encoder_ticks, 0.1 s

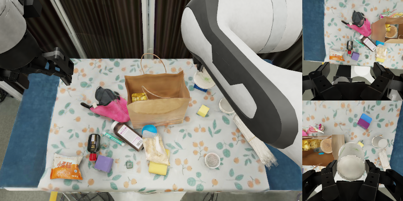R joints 11 -3 -3 -111 0 109 -45, 539 -171 352, -1 0 -100, 14 -99 -1, 54. L joints 0 -27 -3 -120 -2 93 -56, 404 221 464, 0 -1 -100, 14 -99 0, 85. Camera 200 -25 860, 40 4 -92, 6 -100 -2
2172,2019,2019,782,2050,3284,1536,54,2047,1741,2012,687,2029,3100,1414,85

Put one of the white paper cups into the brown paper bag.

2175,2019,2030,783,2050,3281,1551,54,2047,1741,2012,687,2029,3100,1414,85
